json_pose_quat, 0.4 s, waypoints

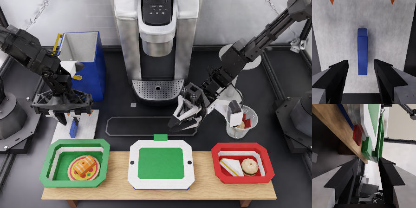R -79 -35 135, -70 69 -19, -14 13 98, 24. L -16 256 66, 0 1 -100, 0 -100 -1, 30. Camera -497 0 668, 68 1 -74, 0 -100 -1
{"right": {"position": [-0.079, -0.035, 0.135], "rotation": [0.244, 0.297, -0.712, -0.588], "gripper": 0.024}, "left": {"position": [-0.016, 0.256, 0.066], "rotation": [0.004, -1.000, -0.002, 0.001], "gripper": 0.030}}

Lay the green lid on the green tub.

{"right": {"position": [-0.105, -0.011, 0.128], "rotation": [0.253, 0.307, -0.709, -0.583]}}
